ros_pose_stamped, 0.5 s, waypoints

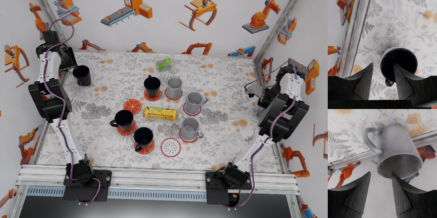R 329 -544 106, 4 -4 -100, 93 -36 5, 42. L 529 470 125, 56 13 -82, 32 -94 7, 42. Camera -168 -2 953, 49 -2 -87, 2 -100 3
right_pose: {position: {x: 0.3294, y: -0.5436, z: 0.1057}, orientation: {x: 0.824, y: 0.566, z: 0.007, w: 0.027}}
right_gripper: {position: 0.0416}
left_pose: {position: {x: 0.5289, y: 0.4697, z: 0.1254}, orientation: {x: -0.939, y: -0.166, z: -0.301, w: 0.017}}
left_gripper: {position: 0.0420}

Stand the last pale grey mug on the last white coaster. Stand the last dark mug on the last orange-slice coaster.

right_pose: {position: {x: 0.3288, y: -0.5434, z: 0.0716}, orientation: {x: 0.824, y: 0.566, z: -0.003, w: -0.008}}
right_gripper: {position: 0.0418}
left_pose: {position: {x: 0.5246, y: 0.4669, z: 0.0712}, orientation: {x: -0.953, y: -0.166, z: -0.253, w: 0.006}}
